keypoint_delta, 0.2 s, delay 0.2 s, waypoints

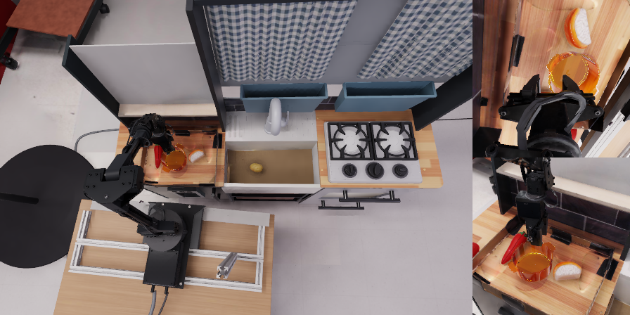R -268 789 281, 4 99 -10, 24 -11 -96, 35. Camera 850, -6 96 28, 100 6 0

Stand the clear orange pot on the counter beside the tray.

R498528496501500498497502506
